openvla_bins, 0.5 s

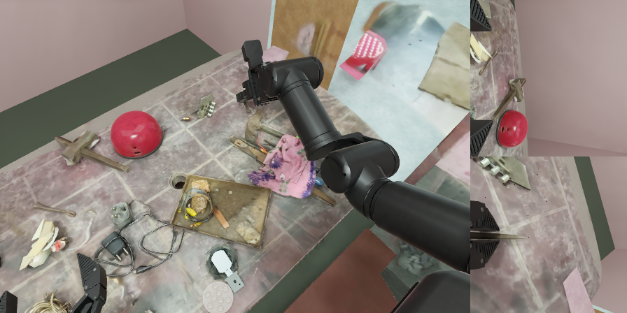R 31 -198 1000, -24 -2 97, 94 -23 23, 12. L -316 187 498, -50 -53 69, 86 -43 28, 108. Camera 752, 0 -56 -83

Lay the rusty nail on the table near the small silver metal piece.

126 135 138 128 128 128 0 128 128 128 128 128 128 255
